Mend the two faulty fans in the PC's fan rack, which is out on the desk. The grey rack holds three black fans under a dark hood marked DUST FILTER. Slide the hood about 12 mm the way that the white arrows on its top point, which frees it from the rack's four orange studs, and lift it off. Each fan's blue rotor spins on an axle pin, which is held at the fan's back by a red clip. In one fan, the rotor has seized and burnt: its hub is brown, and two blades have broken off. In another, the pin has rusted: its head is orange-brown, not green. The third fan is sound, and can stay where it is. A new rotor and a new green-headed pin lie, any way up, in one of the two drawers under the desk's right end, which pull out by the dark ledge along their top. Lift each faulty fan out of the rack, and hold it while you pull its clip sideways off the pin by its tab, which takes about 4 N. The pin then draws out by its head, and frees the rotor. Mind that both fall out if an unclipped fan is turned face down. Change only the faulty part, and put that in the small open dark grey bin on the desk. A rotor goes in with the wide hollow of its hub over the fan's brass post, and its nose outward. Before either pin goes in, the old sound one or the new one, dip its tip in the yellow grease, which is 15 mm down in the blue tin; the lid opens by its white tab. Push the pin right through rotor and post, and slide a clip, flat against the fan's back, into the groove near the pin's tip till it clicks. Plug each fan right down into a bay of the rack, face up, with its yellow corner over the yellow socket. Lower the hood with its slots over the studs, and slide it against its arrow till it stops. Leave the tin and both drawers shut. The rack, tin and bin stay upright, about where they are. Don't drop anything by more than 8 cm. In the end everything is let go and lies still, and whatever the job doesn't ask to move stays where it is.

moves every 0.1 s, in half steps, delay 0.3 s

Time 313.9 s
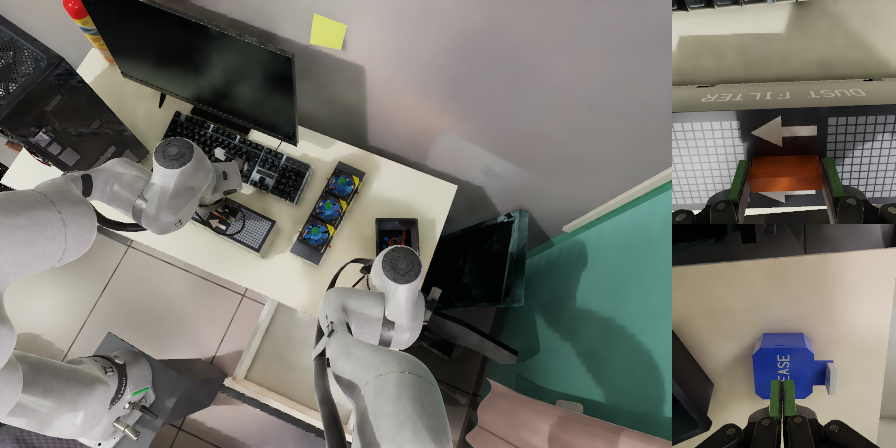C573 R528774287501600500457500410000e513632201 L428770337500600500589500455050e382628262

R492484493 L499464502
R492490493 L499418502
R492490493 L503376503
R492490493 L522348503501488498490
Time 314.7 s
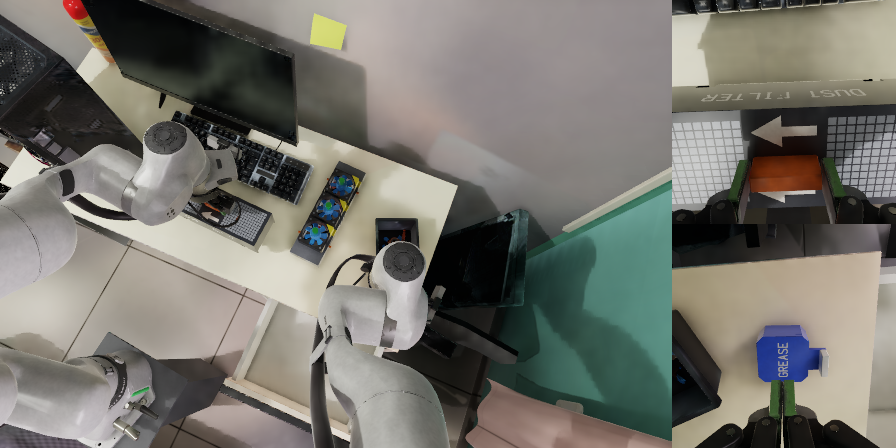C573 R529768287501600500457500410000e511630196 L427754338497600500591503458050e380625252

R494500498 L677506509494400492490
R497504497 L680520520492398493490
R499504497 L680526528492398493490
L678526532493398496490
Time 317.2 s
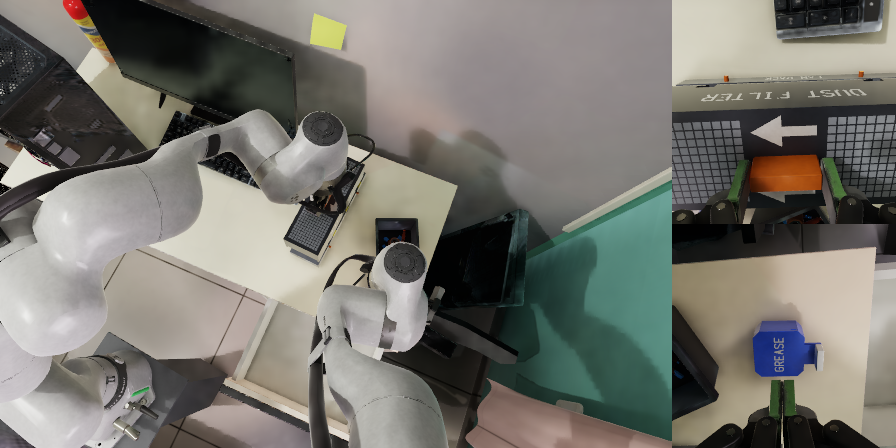C573 R528766286500600500457500410000e511629194 L494755342500600500545500589050e405643277

L497494497
L495496494
L495496494
L495496494
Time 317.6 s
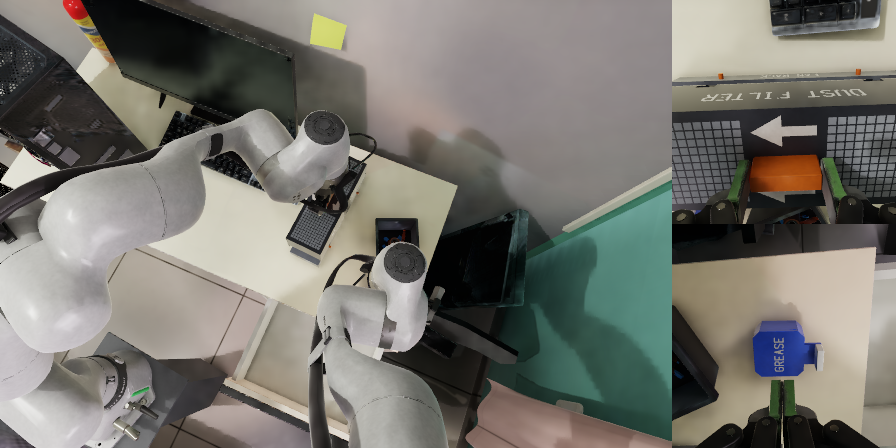C573 R528766286500600500457500410000e511629194 L495755342500600500545500589050e405644277

L495496494
L495496496
L495496496
R485506495495490496500 L495504496
R468512490492480493500 L497510497498502499490
R426528475483456482500 L495520494
R395540461475434473500 L495528494
R377550449470418468500 L495536494
R377556445469412463500 L499540497
R395558440472410462500 L500540500
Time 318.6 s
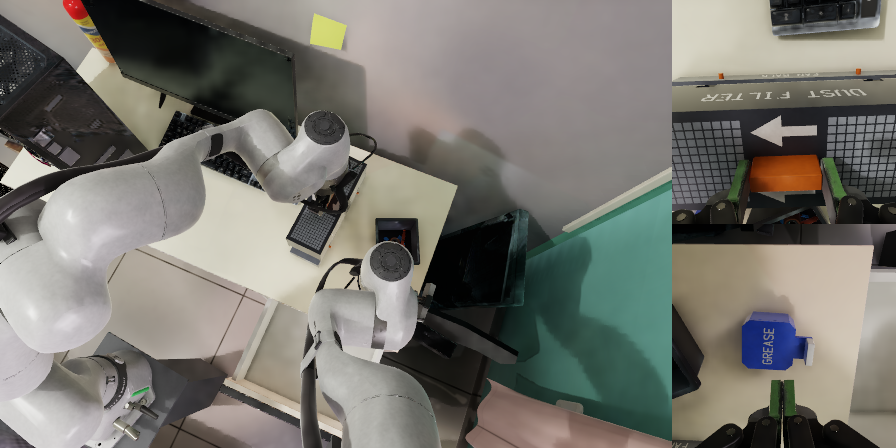C573 R522768284503600497469498405000e510629195 L495755342500600500545500589050e405644277

R410558439474408461500 L501538503
R426554433477406459500 L501530504
R436550430479402460500 L500524506
R445544427481400459500 L500518508
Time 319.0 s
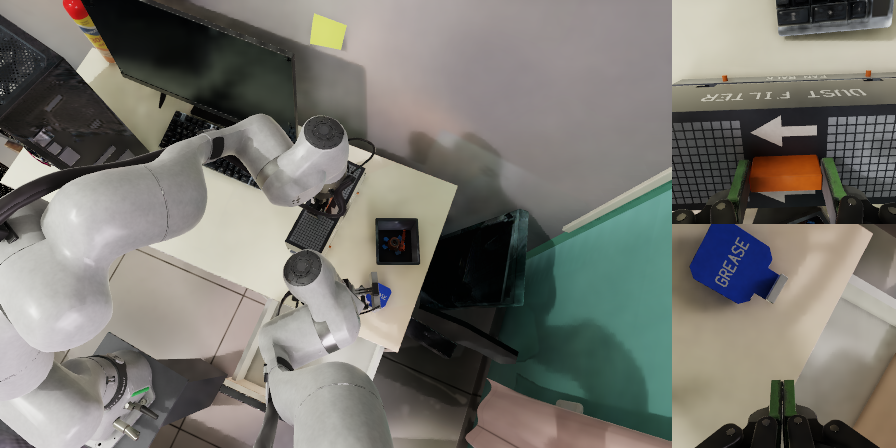C573 R500776273525596489521483404000e503631198 L494759341500600499545501589050e405644278

R450538424483398459500 L500516508
R455532421485398460500 L500516508
R456526419485396460500 L500514506
R457518416487396460500 L501512504
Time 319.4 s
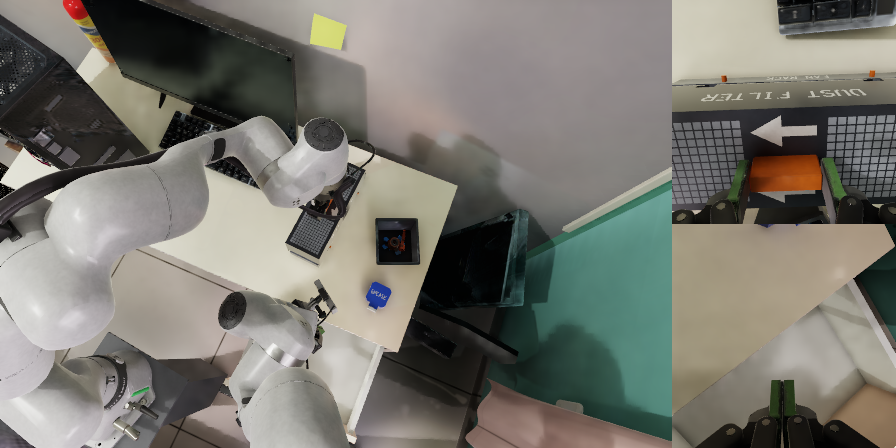C573 R489784261546589498561466429000e496632201 L495760341500600498545501589050e406645278

R455512415489394461500 L499506504
R453504414492394460500
R449498413492394458500
R439490412494394458500
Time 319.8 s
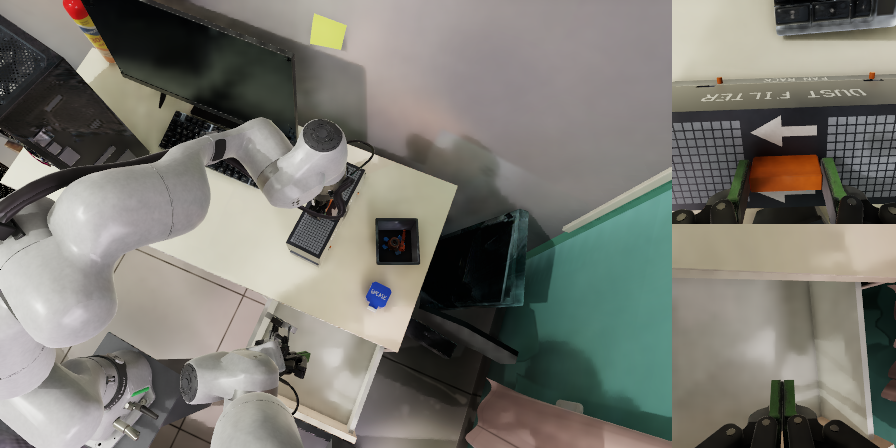C573 R481789246557580518581449471000e488633199 L495762341501600498545501589050e406645279

R429484411497394457500
R417476409500394458500
R406470406502394459500
R394474404502396459500
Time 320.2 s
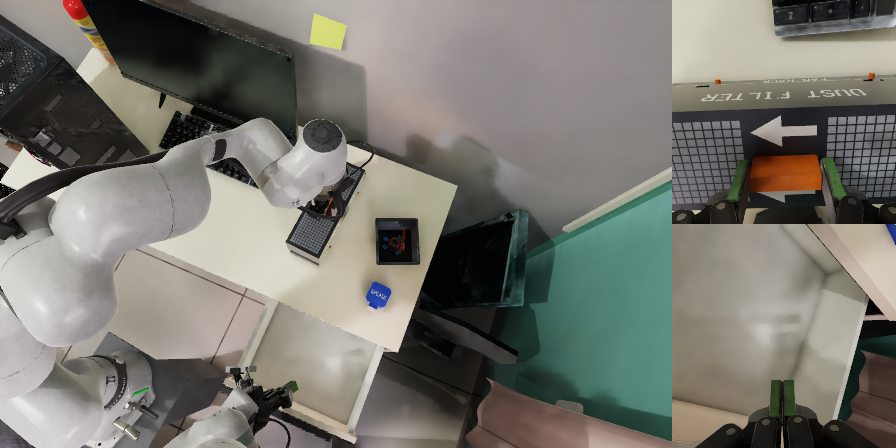C573 R473789229556571543572433518000e481632193 L494762341501600499546501589050e406645279

R383482403504400459500
R415538438505430470500
R446594473505460483500
R468630503502482492500
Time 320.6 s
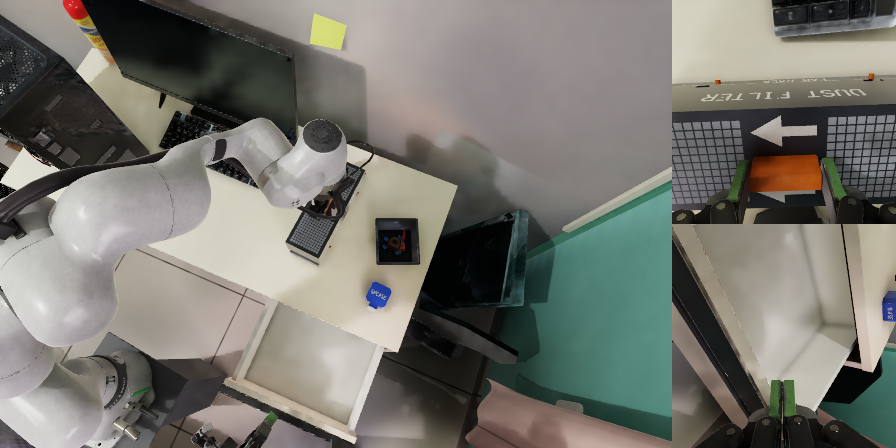C573 R460785213540561568537421549000e471634186 L494762341500600499546501589050e406645279

R485650514
R491638516
R488618513505502504500
R480584511508500507500
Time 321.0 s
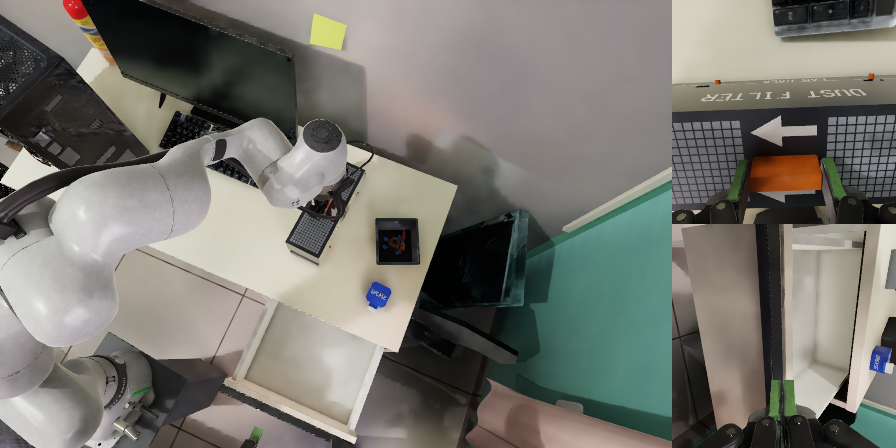C573 R455792209532558575521419554000e461641189 L494762341500600499546501589050e406645279

R476556511510496509500
R473530513512494510500
R472516514512494510500
R474508517512494510500
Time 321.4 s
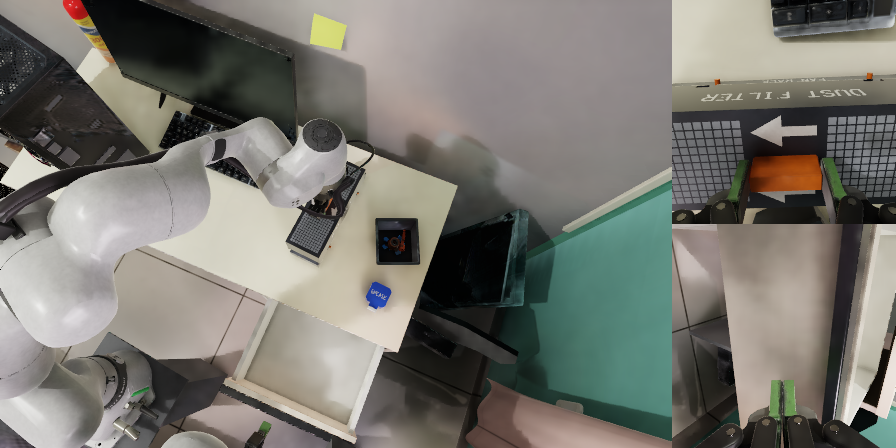C573 R457809209537559572520420556000e449657200 L494762342501600499546500589050e406645279

R476506518509494511500
R480506517510496509500
R480506517510496509500
R483506514508496509500
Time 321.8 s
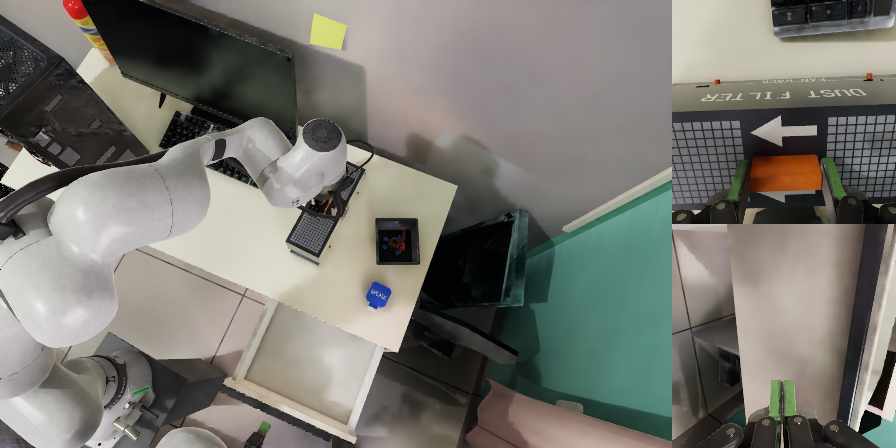C573 R456811208536559572520419556000e447660201 L494762342501600499546500589050e406645279

R487506507506496506500
R496506501
R501504498
hold
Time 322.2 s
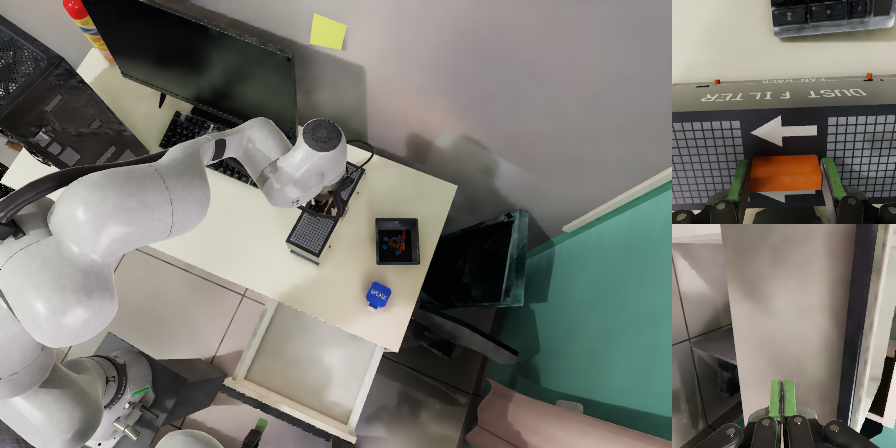C573 R454811211532558575522418553000e446660200 L494762342501600499546500589050e406645279

hold
hold
hold
hold
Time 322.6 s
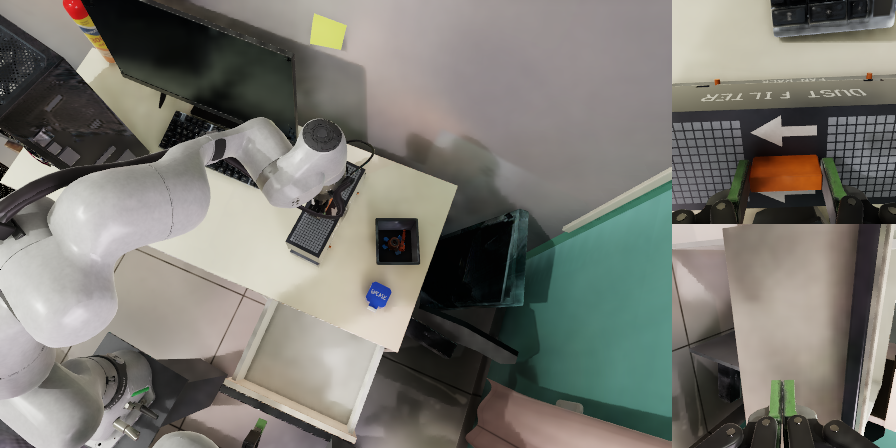C573 R453812210532557576522418553000e445661199 L494762342501600499546500589050e406645279

R503498509 L501506498
R509498519 L503512499
R515498534 L503518499
R520498542 L503524499
R524498545 L503530499
R528496544 L503534499
R530496545494502500500 L502534501
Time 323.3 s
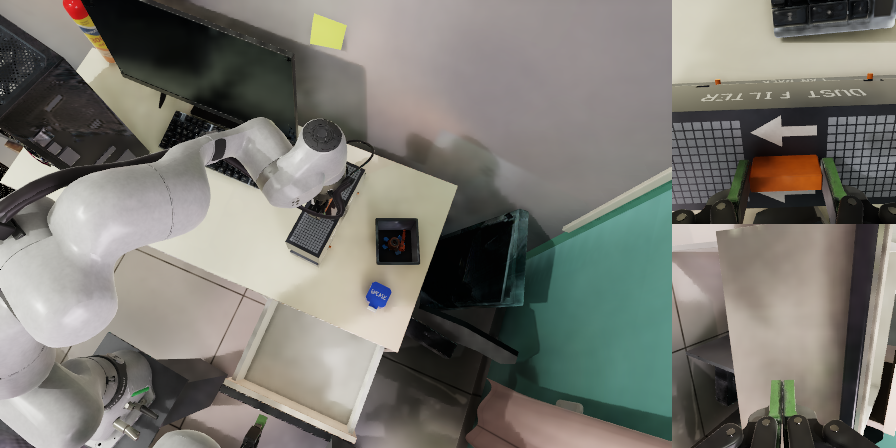C573 R454812214531556577522417552000e445662201 L494762342500600499546501589050e406645279

R532492546494502500500 L504532501
R539490562494502500500 L504526501
R547484584 L503524503
R559480608 L503522503
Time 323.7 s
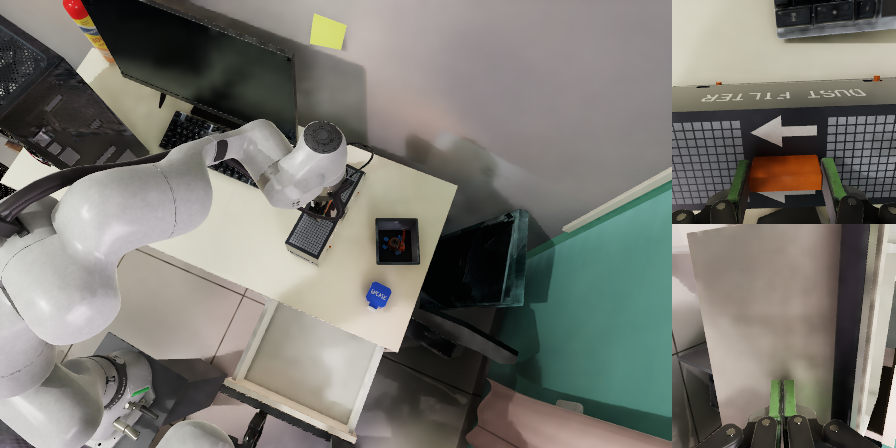C573 R457813222531556577522417551000e448662204 L494764341500600498546502589050e406646280

R566476623 L503522503
R570474631 L503522503
R570474631495502494500 L503522503
R570474626495502494500 L504522501
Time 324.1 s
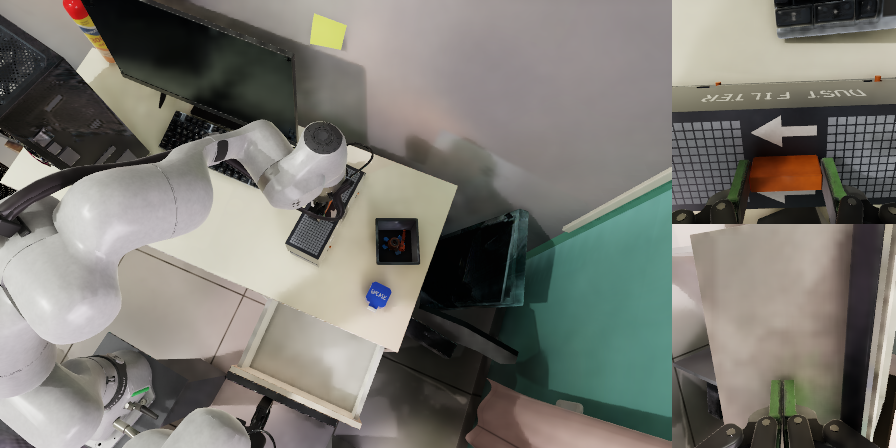C573 R461815234530557577524418552000e452661209 L494765341500600498546502589050e407646280

R566476625496502492500 L502516501
R561476620498502493500 L503510499
R558478616497502495500
R550478601
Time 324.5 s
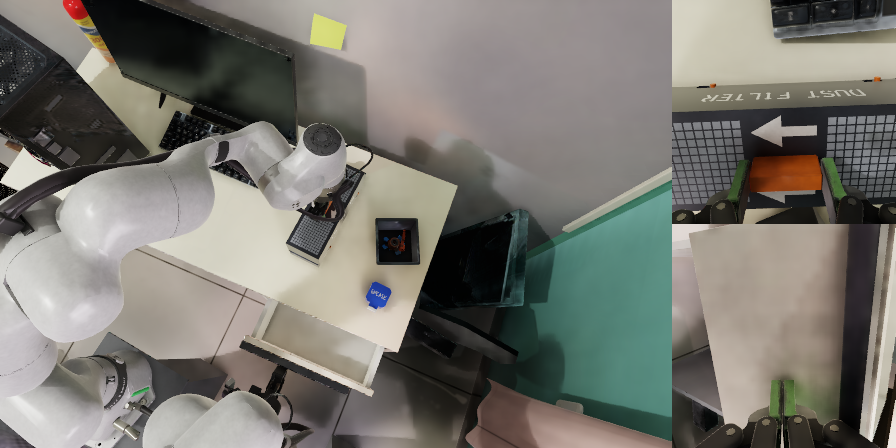C573 R470814252530557576524418552000e460659216 L494767342501600499546501589050e407647280

R544478587497502495500
R536478568497502495500
R528480553497500495500
R522480544497500495500
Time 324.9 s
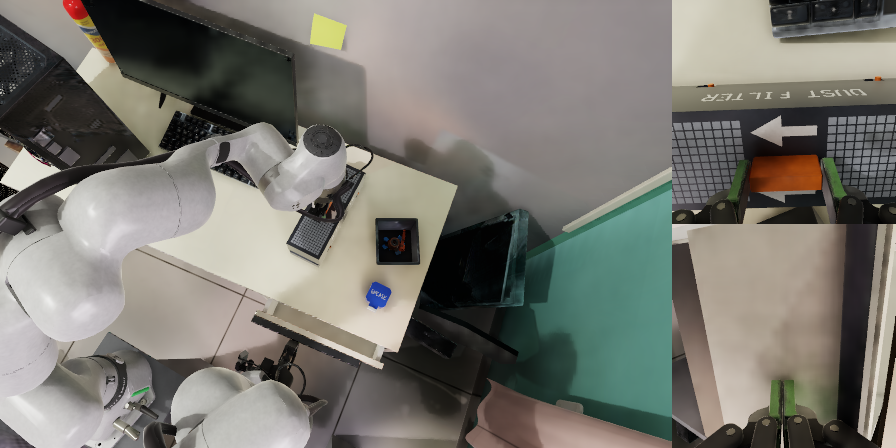C573 R477814267531557576524418552000e467659220 L494767342501600499546501589050e407647281

R519482539495500494500
R520482542
R522482544
R522482544
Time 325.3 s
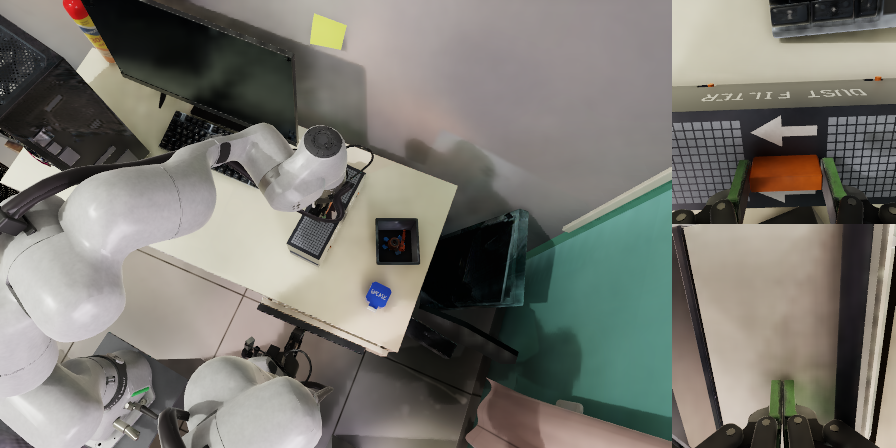C573 R479814272531557576524418552000e469659222 L495767342500600499546500589050e407647280

R520482542
R517482534
R513482525
R512482523
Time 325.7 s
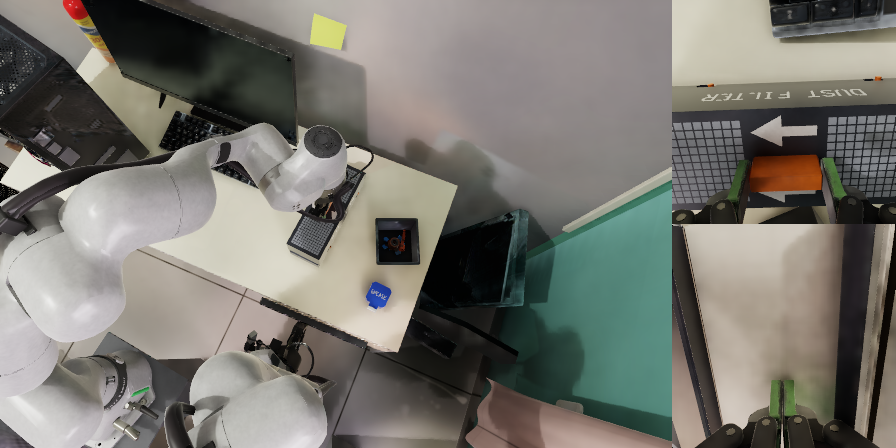C573 R481814276531557576524418552000e471659223 L495767342500600499546500589050e407647280

R512482523
R512482523
R512482523
R512482523
R512482523
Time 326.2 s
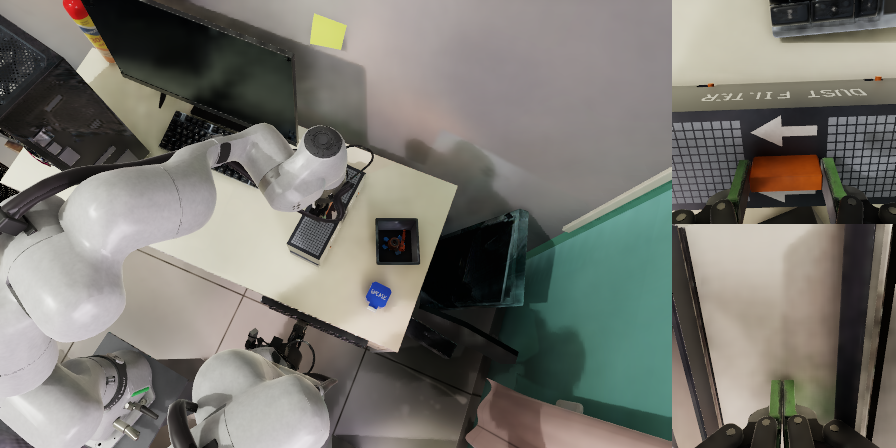C573 R481814276531558575523418553000e471659223 L495767342501600499546500589050e407647280

R511482524
R512482523
R512482523
R512482523
R511482524
R506482508 L503500505
R499482491 L507500513
R484482457 L509498518
R469482423 L512498523
R461482398501500498540 L511498524
R461480383501502498540 L511498524
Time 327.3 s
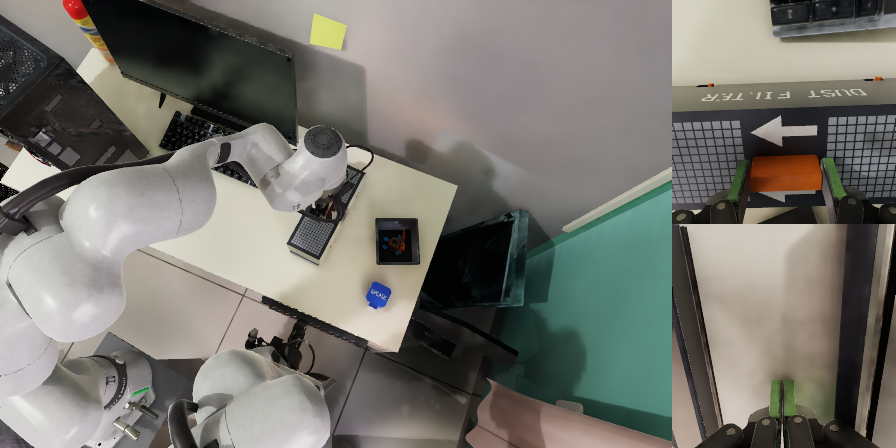C573 R481814276531558575523418553000e471659223 L495767342501600499546500589050e408647281

R468478394503502499540 L511498520
R476476409503504499540 L509498518
R487476433503504499537 L510498516
R495476450503506499525 L508498515
